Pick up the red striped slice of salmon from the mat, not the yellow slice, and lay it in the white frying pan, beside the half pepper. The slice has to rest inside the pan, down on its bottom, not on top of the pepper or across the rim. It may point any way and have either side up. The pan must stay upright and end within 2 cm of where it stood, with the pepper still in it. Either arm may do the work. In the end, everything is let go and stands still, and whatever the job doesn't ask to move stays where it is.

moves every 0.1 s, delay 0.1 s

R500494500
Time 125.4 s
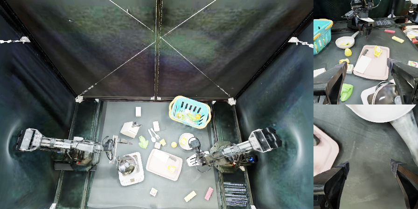C564 R566807298484597517593510534068 L471763302598518497496503400068

R500488500
R500477495499493500500
R499468489498485501500
R502469477497474500494
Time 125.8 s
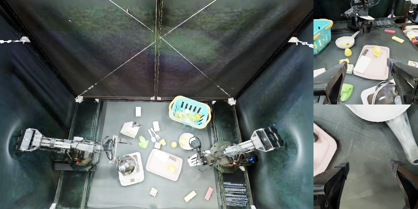C564 R568803298486598517592507540068 L471763302598518497496503400068

R506474467497465499494
R509482460497460498493
R510487457497460498500
R511491457497460497495
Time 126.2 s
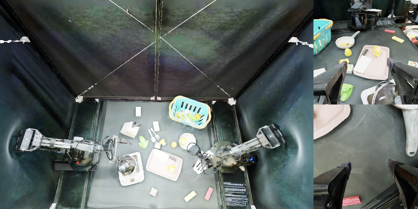C564 R572797288485599507567505574060 L471763302598518497496503400068

R512493457498459497500
R512494456499459497495
R512495456499459497500
R513496456500459497495
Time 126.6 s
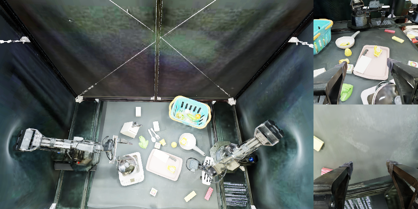C564 R578796274489599499521503598055 L471763302598518497496503400068

R513495456500460497500
R513496455500460497500
R513496454501459497500
R513498455501459498500
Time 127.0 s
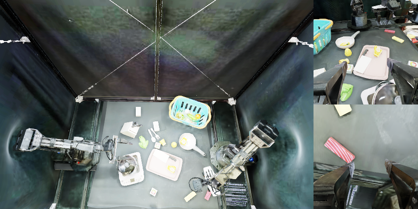C564 R583796260496600498470501595051 L471763302598518497496503400068

R515501455502459498500
R512503461501463499500
R510505466501466500500
R505504475500475500500
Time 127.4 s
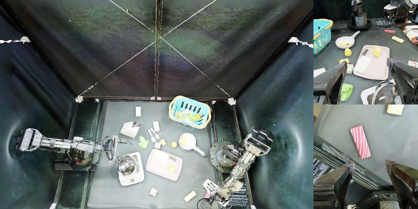C564 R589798248501600502428500569051 L471763302598518497496503400068

R503503481499483500500
R500500487498491501500
R498497490498496501500
R498495491498499501500
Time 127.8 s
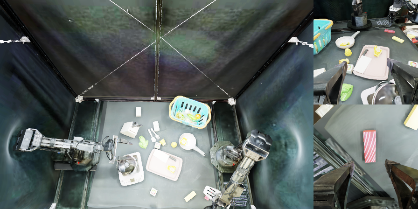C564 R590801245502600504416500554051 L471763302598518497496503400068

R498495492
R499495492
R499495492497499502500
R499496494
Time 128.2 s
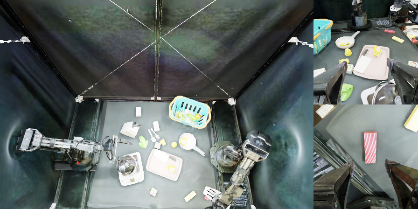C564 R590800244502600503415500553051 L471763302598518497496503400068

R499497496
R499497498
R499498498
hold
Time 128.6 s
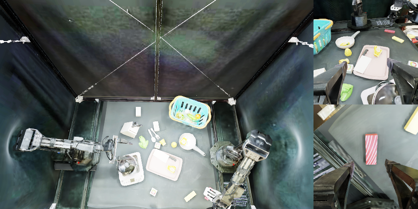C564 R590800243501600502415500552051 L471763302598518497496503400068

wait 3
R500504503
R500508506
R500516509501501499500
R501522511
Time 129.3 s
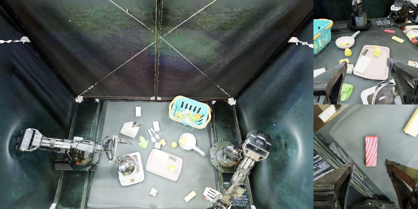C564 R590800242500600500415500552051 L471763302598518497496502400068

R500528511
R500531510
R501527508
R502524508
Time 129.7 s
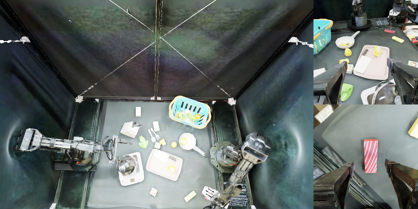C564 R589808243500600500415500553051 L471763302598518497496502400068

R502518507
R502514508
R502509508
R502507508
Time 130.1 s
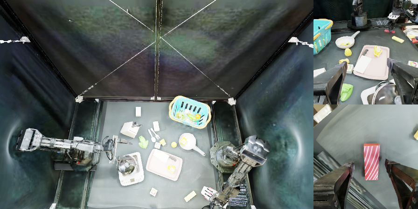C564 R589812243500600499415500553051 L471763302598518497496502400068

R502506508
R502506508
R501505508
R501504506
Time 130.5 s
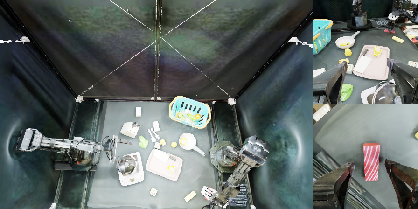C564 R590813244500600500415500553051 L471763302598518497496502400068

R501503504
R500501502
hold
hold
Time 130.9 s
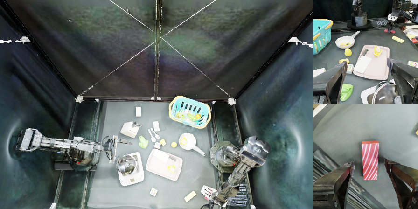C564 R590814245501600501415500553051 L471763302598518497496502400068

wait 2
R501500500500500500462
R501500500500500500462
R500500500501500500476
R500500499500500500490
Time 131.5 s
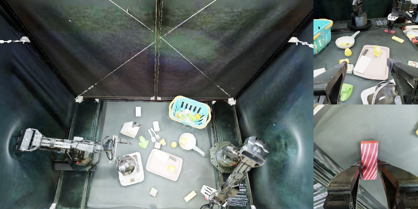C564 R590814245501600502415500553024 L471763302598518497496502400068

R500500499500500500490
R500500499500500500490
R500491499
R500482499
R497466506
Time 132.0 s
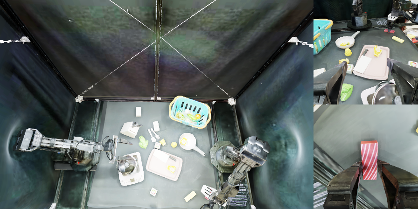C564 R590813246502600503415500553024 L471763302598518497496502400068

R492454511
R485460533498499501490
R479471552498498501490
R476486567
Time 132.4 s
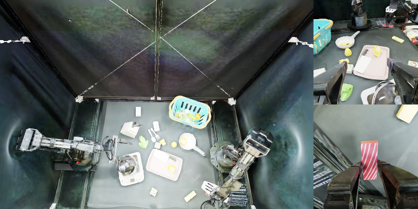C564 R587800253501600502414500550024 L471763302598518497496502400068

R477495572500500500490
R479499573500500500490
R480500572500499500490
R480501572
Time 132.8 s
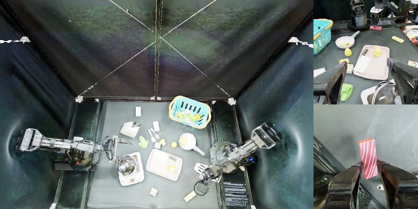C564 R579798278500600501412500547018 L471763302598518497496502400068

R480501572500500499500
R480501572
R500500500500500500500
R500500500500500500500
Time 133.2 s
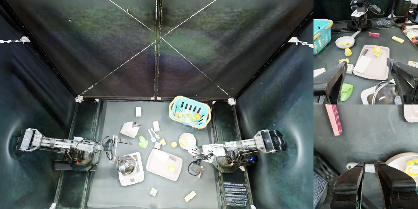C564 R573798301502600501412501548013 L471763302598518497496502400068

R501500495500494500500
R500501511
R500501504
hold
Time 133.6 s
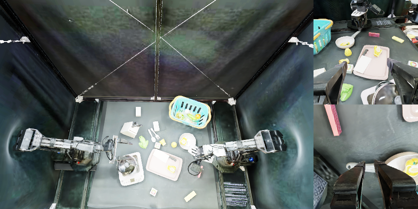C564 R573798301501600502411500546013 L471763302598518497496502400068

hold
R501501494499499499516
R502502488499498499516
R504505476499498499521
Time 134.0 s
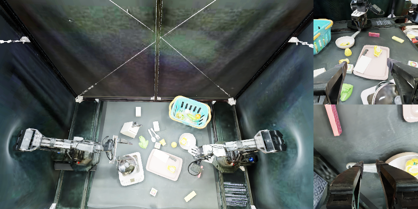C564 R573798300501600501411500545024 L471763302598518497496502400068

R505508466500497499513
R507514460500496499507
R509517458499496500500
R511520465499497500500
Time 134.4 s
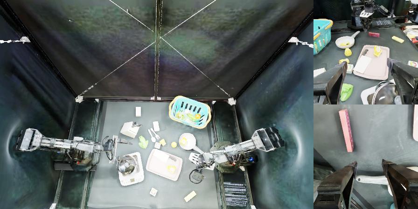C564 R574801289502600501409501542040 L471763302598518497496502400068

R512521471
R512520480
R512518485
R511512490
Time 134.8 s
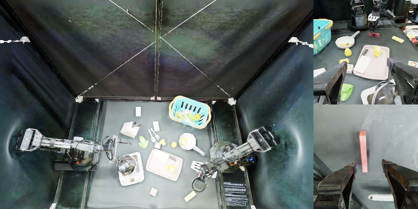C564 R578808279501600501408501540040 L471763302598518497496502400068

R511508493
R510504495
R510503496
R509501496
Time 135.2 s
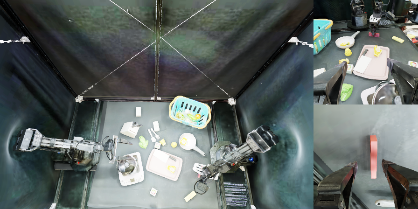C564 R581810277502600501408501540040 L471763302598518497496502400068

R509500496
R508500496
R507500497
R505500498
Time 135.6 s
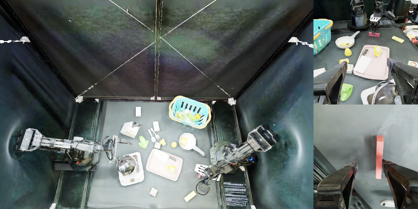C564 R584810276502600501408501540040 L471763302598518497496502400068

R503500499
R503501499
R502500499
R502500499
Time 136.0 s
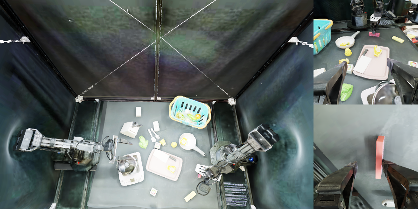C564 R584810276502600501408501540040 L471763302598518497496502400068

hold
hold
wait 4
R502501500
R503500499
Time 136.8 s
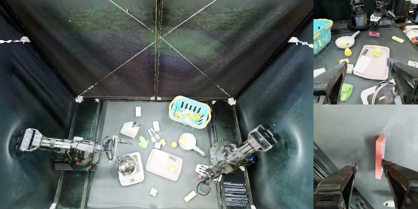C564 R585810276502600501408501540040 L471763302598518497496502400068

R503500498
R503500499
hold
hold
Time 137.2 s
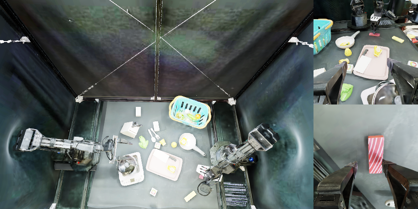C564 R586810275502600501408501540040 L471763302598518497496502400068

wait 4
R498500500
R498500500500499500500
R496500500
R495501500
R493501500500499501500
R492500499
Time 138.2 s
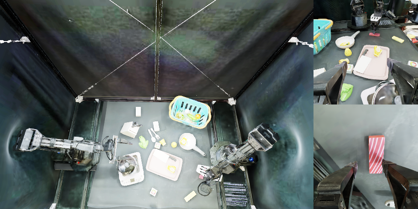C564 R586811275502600501408501539040 L471763302598518497496502400068

R492500499
R492501498
R492501499
R492502499
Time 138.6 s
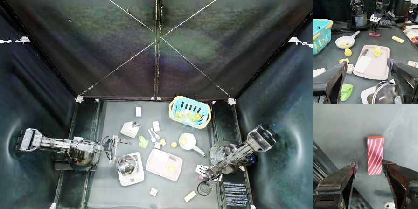C564 R585811276502600502408501539040 L471763302598518497496502400068

R492501499
R493501499
R494501498
R494502498
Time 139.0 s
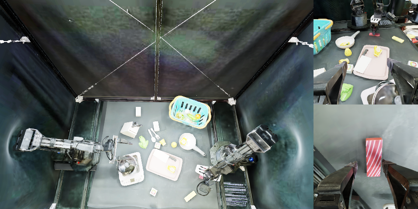C564 R585812276502600501408501539040 L471763302598518497496502400068

R494502499
R495503499
R496503500
R496502500
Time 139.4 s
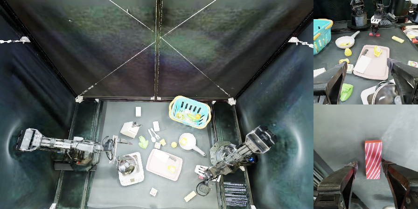C564 R584813275502600501408501539040 L471763302598518497496502400068

R497502501
R498503501
R498503501
R499503502
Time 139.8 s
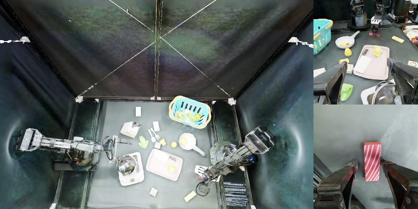C564 R584814275501600501408501539040 L471763302598518497496502400068

R498502501
R500500500
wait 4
R501500501
R500499501500500500472
R500500501500500500472
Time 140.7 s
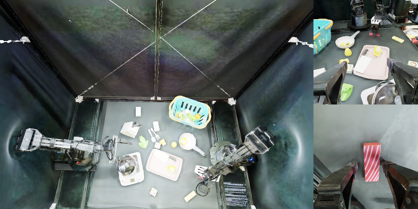C564 R584814275501600501408500539035 L471763302598518497496502400068

R500500501500500500484
R500499500500500500490
R500500500500500500490
R500500500500500500490
R499491500
R500483500
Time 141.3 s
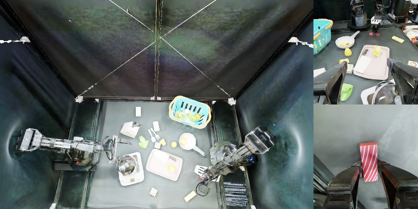C564 R584814275501600501408501539023 L471763302598518497496502400068

R496468505
R491456509499501501490
R482460530499503501490
R475469547499504501490
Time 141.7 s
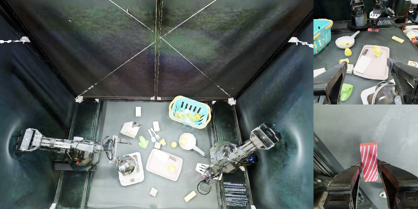C564 R584804279502600502408501538023 L471763302598518497496502400068

R471482560499505501490
R470490564499505502490
R470496565499505502490
R469497565500505501490
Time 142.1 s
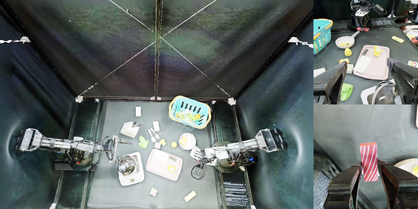C564 R575799299503600501409502541023 L471763302598518497496502400068

R472501557500505501490
R476504549500504502490
R481505534500503502490
R485505523
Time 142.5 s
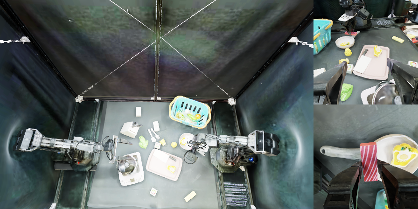C564 R568801317503600500411503546023 L471763302598518497496502400068

R490503511
R492499505
R493497503
R493496503
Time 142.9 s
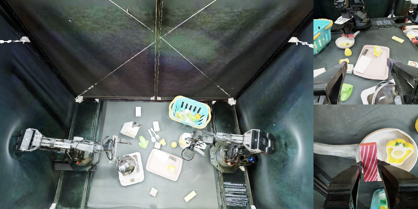C564 R567802321503600500412503547023 L471763302598518497496502400068

R494497503
R494497503
R495497502
R498498501
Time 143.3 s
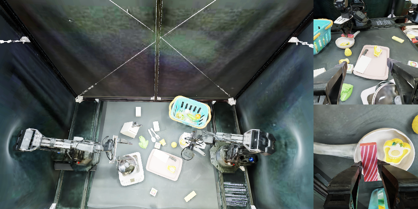C564 R565802321502600500412502547023 L471763302598518497496502400068

hold
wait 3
R499506502500502501490
R498513504500504501490
R499519504500505500490
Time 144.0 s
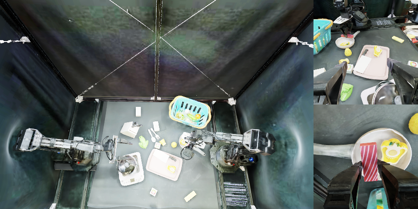C564 R564802322501600500412501547023 L471763302598518497496502400068

R502522502499505499490
R505521500499503499490
R506519499
R506514498
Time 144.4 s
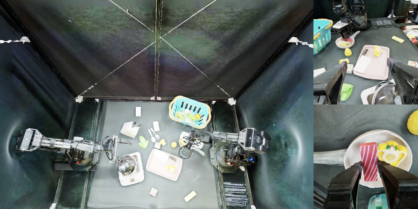C564 R563808324499600500414499551023 L471763302598518497496502400068

R506510498
R506507498
R506505498
R506504498
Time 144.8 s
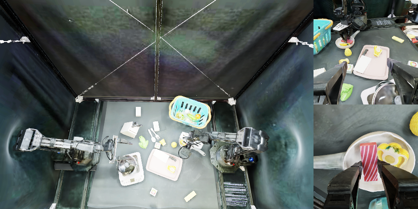C564 R563810324499600500414499551023 L471763302598518497496502400068

R506504498
R506504498
R505503498
R503502498
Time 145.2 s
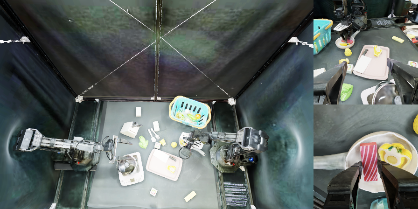C564 R564811323500600500414500551023 L471763302598518497496502400068

R502501499
hold
hold
hold
R500500500500500500514
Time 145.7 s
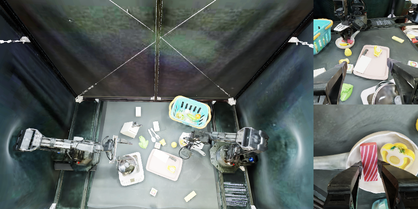C564 R564811323501600500414501551023 L471763302598518497496502400068

R500500500500500500508
hold
hold
hold
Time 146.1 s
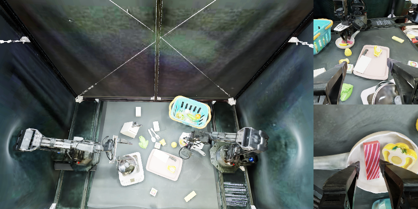C564 R564811323501600500414501552031 L471763302598518497496502400068

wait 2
R500494500
R500488500
R498474500
R496462501
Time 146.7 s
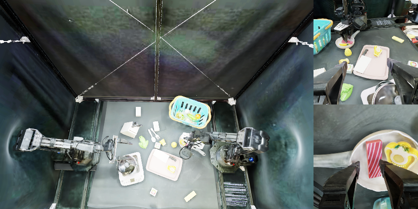C564 R566809323502600499414502552031 L471763302598518497496502400068

R495452502501500501508
R494447502501499502508
R495454502501499502514
R495463502501499502510
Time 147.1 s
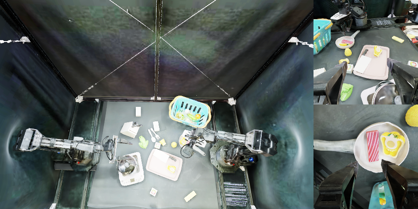C564 R565795323503600499415503552040 L471763302598518497496502400068

R495478501501499502505
R495487502
R494492502
R494494502
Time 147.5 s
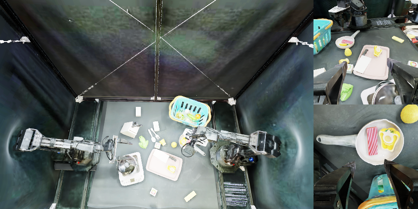C564 R565789323502600499415502552047 L471763302598518497496502400068

R495494502
R495494502
R496496501
R497497501
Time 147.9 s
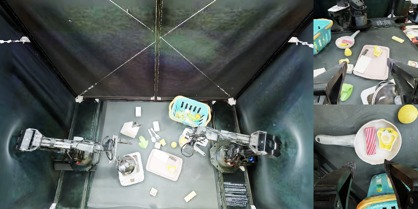C564 R565788323501600500414501552047 L471763302598518497496502400068

R499499500
hold
hold
hold
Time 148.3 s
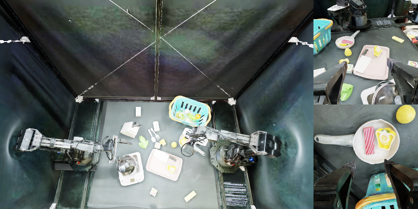C564 R564788323501600500414500551047 L471763302598518497496502400068

hold
hold
hold
hold
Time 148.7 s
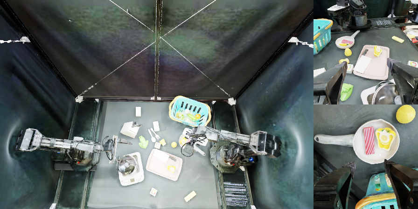C564 R564788323501600500414500551047 L471763302598518497496502400068

hold
hold
hold
hold
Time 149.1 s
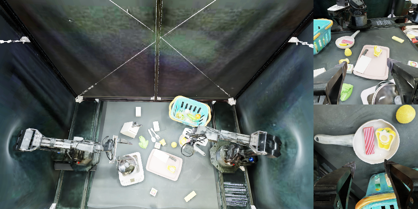C564 R564788323500600500414500551047 L471763302598518497496502400068

hold
hold
hold
